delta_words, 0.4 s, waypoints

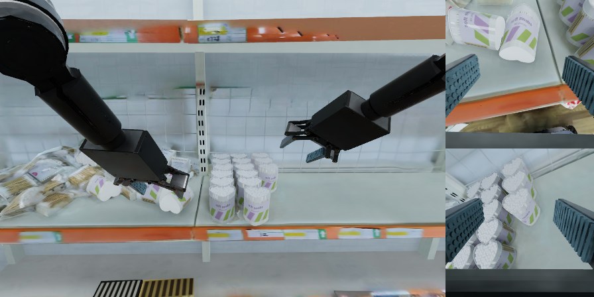R 188 169 515, -29 59 75, 88 48 -4, 70. L -134 236 425, 11 76 63, 98 0 -18, 81. Base. Camera 318, 0 30 95, 100 0 0

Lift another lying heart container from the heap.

R right 17 up 51 near 85 tipnear 8 cw 4 tipleft 26 open 3 L tipaway 0 open 1 B500500499
